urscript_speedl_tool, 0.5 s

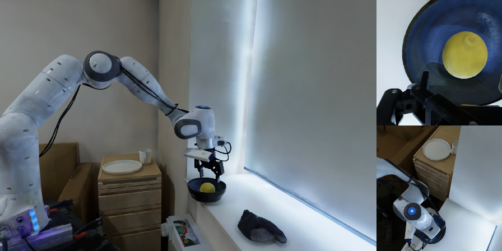R 105 392 965, 11 99 12, -74 0 67, 89. Camera 715, 0 14 99, 100 -1 0

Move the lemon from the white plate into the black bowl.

speedl(in_tool([0.001, -0.001, -0.097, -0.01, 0.01, 0.00]), a=5)
rq_move(0)
